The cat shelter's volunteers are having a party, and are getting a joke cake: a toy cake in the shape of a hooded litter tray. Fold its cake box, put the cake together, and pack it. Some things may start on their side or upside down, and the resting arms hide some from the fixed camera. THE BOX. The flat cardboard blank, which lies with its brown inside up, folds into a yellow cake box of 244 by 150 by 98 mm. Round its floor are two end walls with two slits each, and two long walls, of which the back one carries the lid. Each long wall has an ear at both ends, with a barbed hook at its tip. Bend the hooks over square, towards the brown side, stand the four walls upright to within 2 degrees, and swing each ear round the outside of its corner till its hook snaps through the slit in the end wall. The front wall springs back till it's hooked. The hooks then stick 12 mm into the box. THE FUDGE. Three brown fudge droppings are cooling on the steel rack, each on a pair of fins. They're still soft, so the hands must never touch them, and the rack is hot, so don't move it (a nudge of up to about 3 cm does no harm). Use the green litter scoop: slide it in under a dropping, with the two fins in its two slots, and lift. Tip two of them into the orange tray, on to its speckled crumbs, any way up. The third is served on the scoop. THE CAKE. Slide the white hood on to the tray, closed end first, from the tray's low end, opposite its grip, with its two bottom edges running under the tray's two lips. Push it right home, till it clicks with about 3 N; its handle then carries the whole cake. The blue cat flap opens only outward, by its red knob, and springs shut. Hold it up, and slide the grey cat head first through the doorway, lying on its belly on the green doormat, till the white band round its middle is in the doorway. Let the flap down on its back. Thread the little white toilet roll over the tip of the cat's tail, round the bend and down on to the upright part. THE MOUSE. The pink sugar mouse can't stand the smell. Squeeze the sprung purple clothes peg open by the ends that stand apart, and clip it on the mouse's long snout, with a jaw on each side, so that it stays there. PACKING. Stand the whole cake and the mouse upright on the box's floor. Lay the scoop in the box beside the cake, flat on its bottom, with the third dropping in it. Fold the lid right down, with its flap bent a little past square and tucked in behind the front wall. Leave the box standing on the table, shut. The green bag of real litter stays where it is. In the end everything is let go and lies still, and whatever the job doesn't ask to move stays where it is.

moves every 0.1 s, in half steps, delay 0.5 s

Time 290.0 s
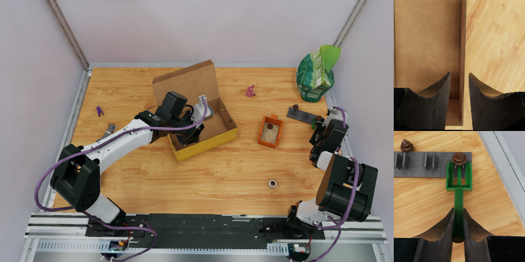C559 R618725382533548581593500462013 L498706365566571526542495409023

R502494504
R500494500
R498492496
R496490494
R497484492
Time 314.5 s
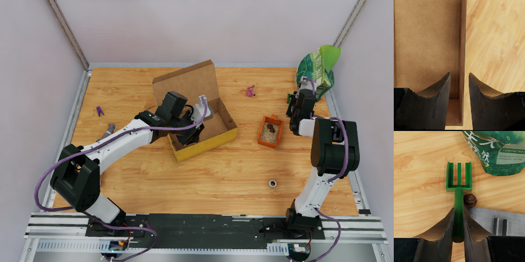C559 R601727416522547586597500475013 L498706365566571526542495409023

R495504492
R495504492
R495504492
R497504492
R499504492496504500490
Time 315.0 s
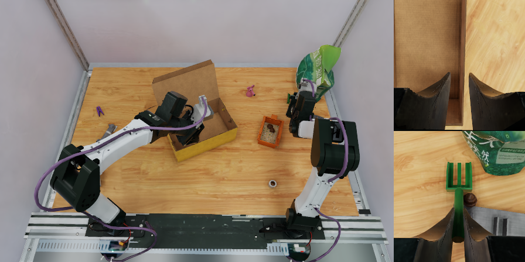C559 R601728416522545586597500475013 L498706365566571526542495409023

R501502492496504500490
R501502492
R500504494
R500504494
R498502494
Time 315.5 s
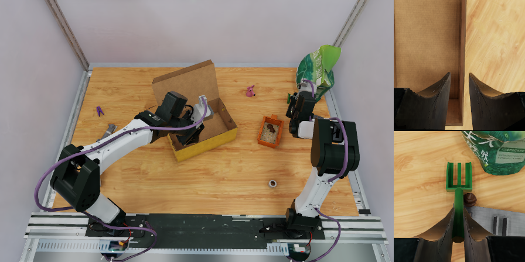C559 R601728416523545586597500474013 L498706365566571526542495409023

R498502494
R498502494
R498504494
R498502494
R498502494
R498504494
R498504494
R498504494
R497504492
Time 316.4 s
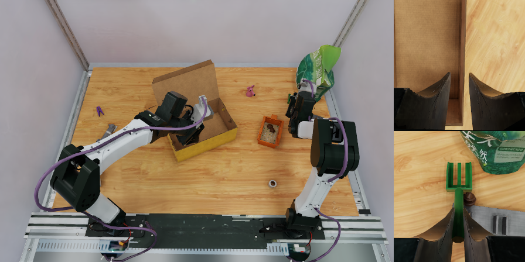C559 R601728415524545586596500473013 L498706365566571526542495409023

R497504490
R495504488
R493504490
R493504490
R491504491
R491504491
R490504493
R492504495
R492504497
R492504497
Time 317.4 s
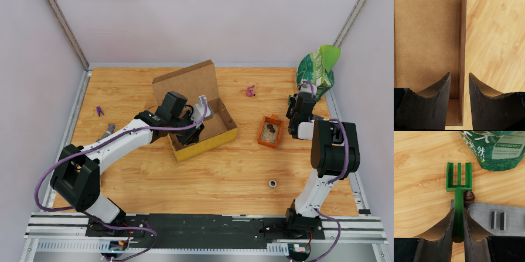C559 R601728414526545585596499472013 L498706365566571526542495409023

R492504497
R492504497
R492504499
R492504499
R494504500
R494504500
R494504500
R494504500
R494504500
R494504500
R494504500
R496504500
R496504500
R496504500
R496504500
R494504500
R494504498
R494504498
R494504498
R494504498
R494504498
R494504498
R496504498
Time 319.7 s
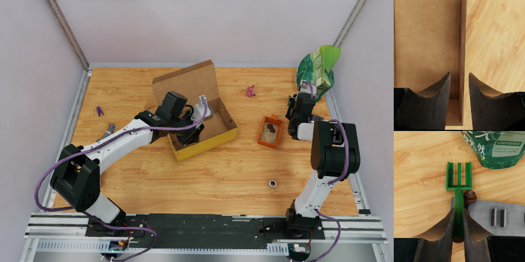C559 R601728413526545585596499472013 L498706365566571526542495409023

R498504496
R498504496
R498504496
R498504496
R500504496
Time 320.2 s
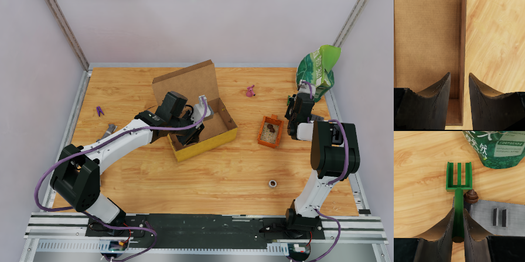C559 R600728413525545585596499472013 L498706365566571526542495409023

R500504498
R500504498
R500504498
hold
R500504498
R500504498
R500504498
hold
R500502500
R500502502
R500502506
R501502512
R501500516
R501496520
R501490522
R501484522
R501472522
R501460520
R501446516502500500490
R501432512500500502490
R501422508494502504490
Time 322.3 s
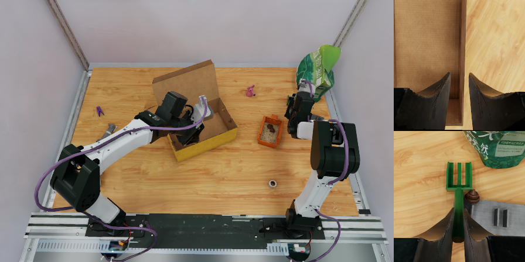C559 R600727414525547584596499472013 L498706365566571526542495409023

R502414506492504505490
R504412506487506509490
R504414500483506511490
R504418498479506511490
R505422492477508511490
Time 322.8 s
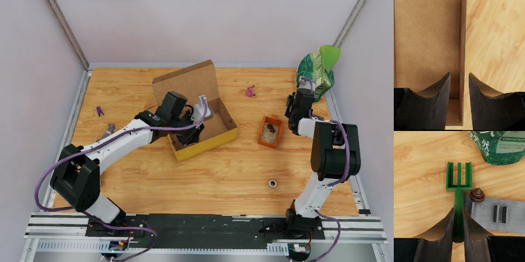C559 R599726412524554581596498472013 L498706365566571526542495409023

R505426488475508510490
R505432486473508512490
R505442482473508512490
R503458480471510512490
R504478470469512512490
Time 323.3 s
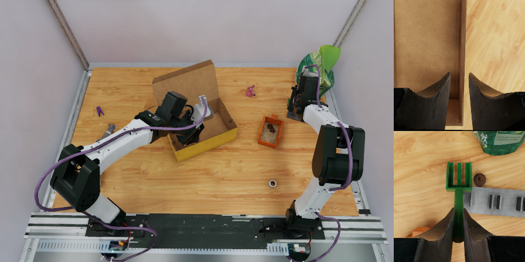C559 R598718409522569569596499471013 L498706365566571526542495409023

R504484468471516512490
R504482468475516512490
R504478474479516511490
R505478484486514507490
R508480495490512505490
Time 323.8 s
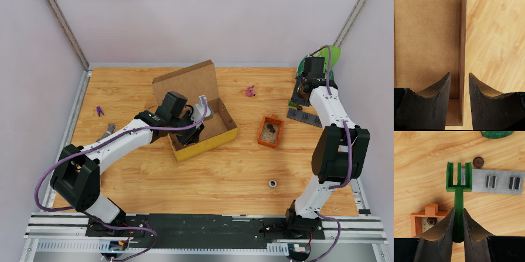C559 R596707405518582554595500468013 L498706365566571526542495409023

R512486507498510504490
R515490519504508502490
R518494531508506499490
R521498539510504499490
R523500546512504497490
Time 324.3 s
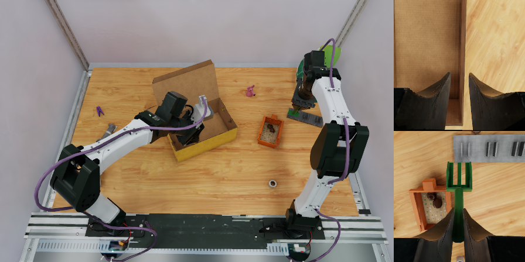C559 R593706396515592536593500462013 L498706365566571526542495409023

R525500550514504497490
R525494550516504497490
R527492554516504497490
R528492556518504497490
R528490556518504497490
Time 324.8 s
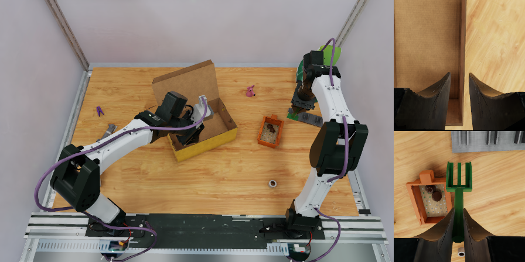C559 R593708394514595529592499460013 L498706365566571526542495409023

R529488554520504497490
R529486554520504495490
R529484554520504495490
R527484552520504495490
R527484550518504497490
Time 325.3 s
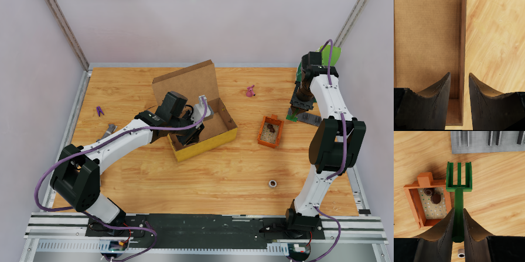C559 R593710395513595527592499460013 L498706365566571526542495409023

R527482550520504497490
R527482550520504495490
R527482548518504495490
R525482548518504495490
R525482548518504495490
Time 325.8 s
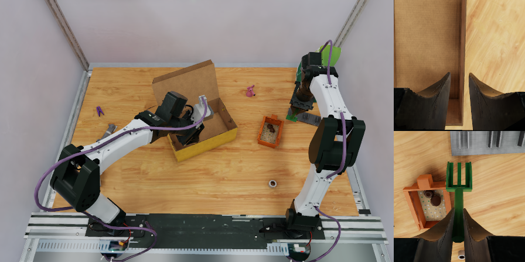C559 R593711395513595528592499460013 L498706365566571526542495409023

R525482546518504495490
R525482546518504495490
R525482546518504495490
R525482546518504495490
R525482546518504495490
R523482544518502497490
R520488533514502497490
R513494521508500497490
R505498510
R503498508
R501498508
R504498506
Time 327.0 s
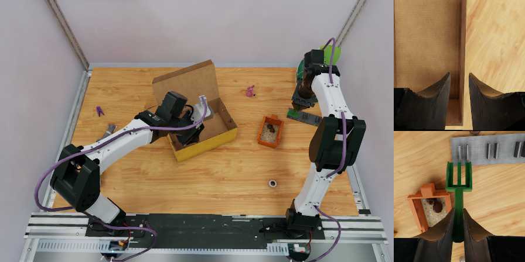C559 R596709400515593534591501458013 L498706365566571526542495409023

R503498508
R503496508
R502498506
R504498506
R502498506
R504498506
R502498506
R502498506
R502498506
R502498506
R504498506
R502498506
R502498504
R502498504
hold
R508496503504498496490
R512492503508494497490
R526492502514492493490
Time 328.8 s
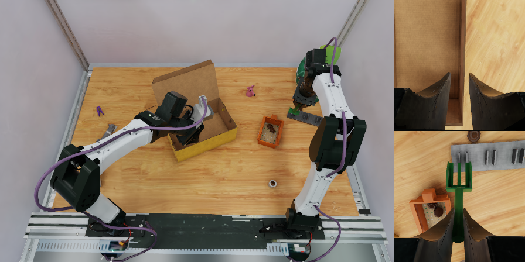C559 R596709401515593535591501458013 L498706365566571526542495409023

R536492494521490489490
R547494489529490486490
R550486495539490482490
R552488505545492481490
R551492513549492481490
R551494519547492481490
R549496521545492483490
R542494525543492483490
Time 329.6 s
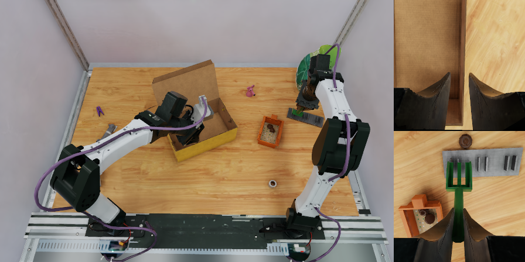C559 R601712400517590541592500460012 L498706365566571526542495409023

R536492524539492484490
R523484522533492488490
R525480522529494488490
R525482516525496488490
R523482512521498489490
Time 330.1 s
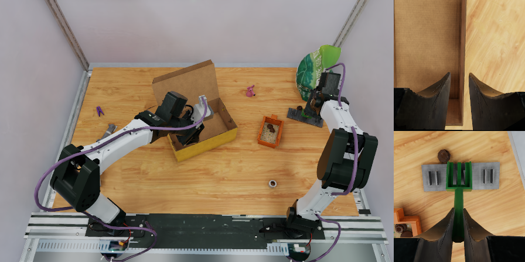C559 R611716398525578557592500461012 L498706365566571526542495409023

R521486509517498491490
R513490511512498493490
R507492509510498493490
R502500506508496495490
R500510504504496496490
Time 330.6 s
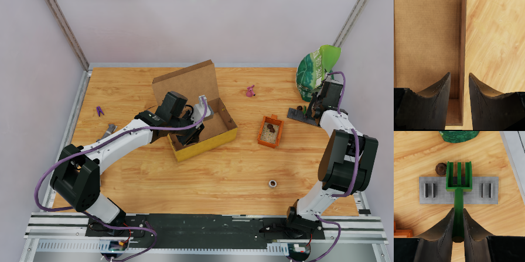C559 R614719401525569567593502463013 L498706365566571526542495409023

R500512504
R500514504
R500512502
R498508502
R498504500
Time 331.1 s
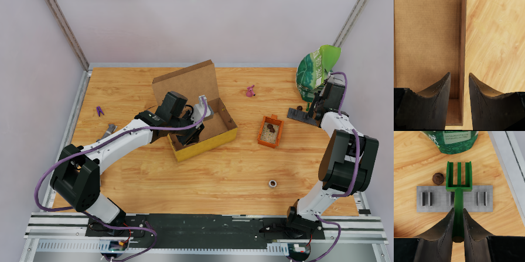C559 R616718402527565571593502463013 L498706365566571526542495409023

R498504500
R498504500
R498504500
R498504500
R498504500
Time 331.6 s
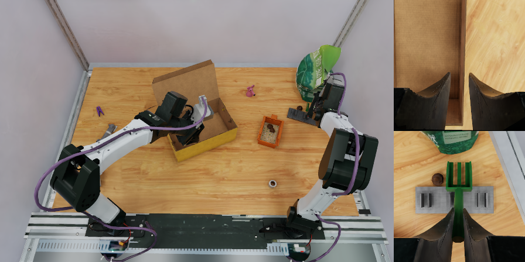C559 R616719403527565571593502463013 L498706365566571526542495409023

R498504500
R498506500
R498504498
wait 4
R498504500
R498506502
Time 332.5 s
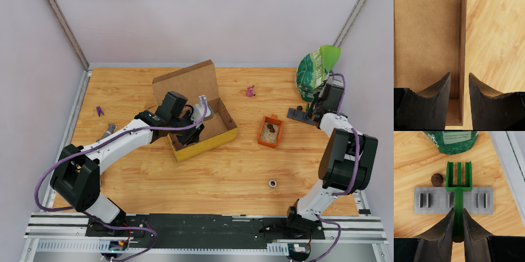C559 R616720403527564572593501464013 L498706365566571526542495409023

R498510506502500498490
R497516510
R493522510
R489524511
R487518511
R487512513
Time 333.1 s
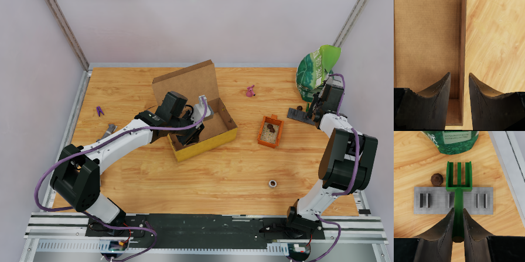C559 R616720403527564572593501464013 L498706365566571526542495409023

R481506515
R477504515
R475502512
R475500512
R473500514
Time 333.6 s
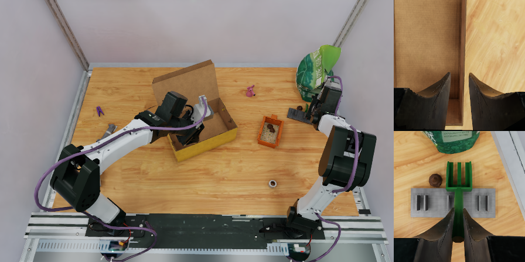C559 R617723404527564572593501464013 L498706365566571526542495409023

R471500516
R467500518502504502490
R465500518502504504490
R463500518502504504490
R463498520502506504490
